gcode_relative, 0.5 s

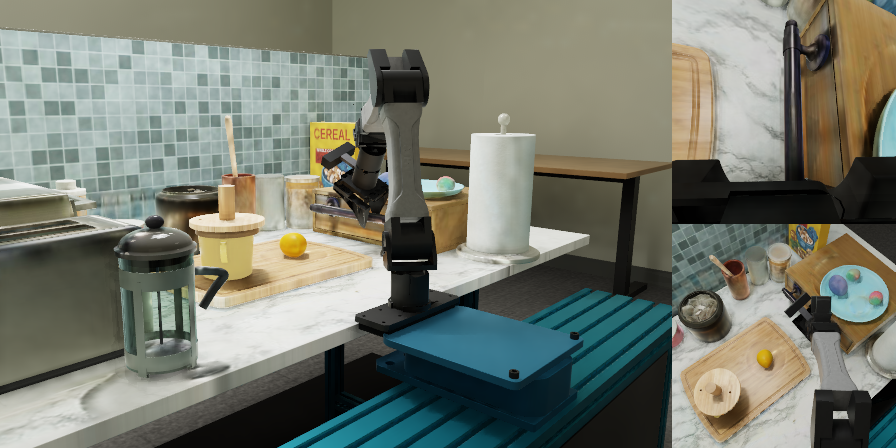R 356 -310 78, 52 -29 -80, -1 -94 34, 46. Camera -583 774 347, 68 -70 -19, -72 -70 0

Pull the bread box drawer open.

G91 G1 X6.7 Y-6.1 Z-12.4 A-0.5 B0.0 C0.2 S45.6
